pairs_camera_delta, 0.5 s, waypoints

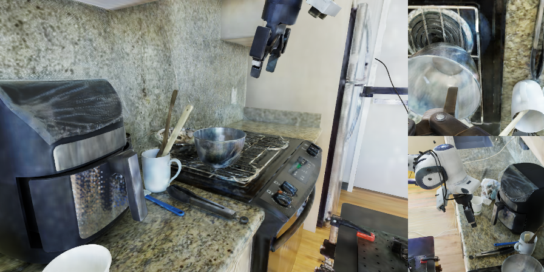R 142 -148 553, -15 84 52, -59 34 -73, 89. Camera 368, 1 -97 -26

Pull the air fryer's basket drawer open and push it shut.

position x=-184 y=+73 z=-86 rotation rx=-1.4 ry=-16.1 rz=+5.6
